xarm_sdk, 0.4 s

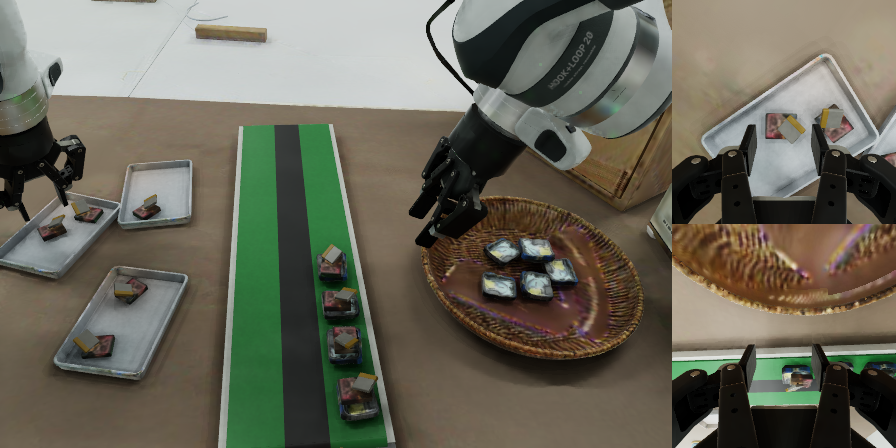R 496 -143 91, 0 40 -92, -100 -3 -1, 51. L 563 366 54, 19 15 -97, 65 -76 0, 48. Camera 6 -17 516, 75 -3 -66, -1 -100 3
right.set_servo_cartesian([496.0, -143.2, 91.1, -179.3, 23.4, -87.9])
right.set_gripper_position(490)
left.set_servo_cartesian([562.9, 366.4, 54.3, 179.8, -13.9, 40.6])
left.set_gripper_position(460)

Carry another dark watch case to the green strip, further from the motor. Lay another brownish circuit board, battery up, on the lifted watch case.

right.set_servo_cartesian([498.0, -210.3, 102.4, -180.0, 21.0, -88.8])
right.set_gripper_position(484)
left.set_servo_cartesian([563.1, 366.5, 54.2, 179.8, -13.9, 40.5])
left.set_gripper_position(463)
